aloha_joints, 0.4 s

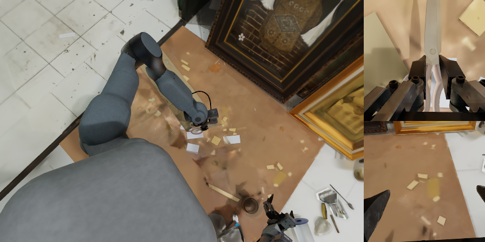R joints -94 55 39 107 28 -19 -12, 433 -332 240, 81 21 -55, 25 -97 0, 101. L joints 1 -44 85 -95 -103 23 -33, 385 179 81, 22 -10 -97, -40 -91 0, 16. Camera 108 11 1199, 15 23 -96, 84 -55 0
[0.024, -0.764, 1.480, -1.658, -1.798, 0.395, -0.582, 0.15, -1.641, 0.953, 0.684, 1.873, 0.495, -0.324, -0.213, 1.00]

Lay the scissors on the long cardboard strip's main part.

[0.065, -0.530, 1.441, -1.643, -1.756, 0.370, -0.453, 0.00, -1.641, 0.953, 0.684, 1.873, 0.495, -0.324, -0.213, 1.00]
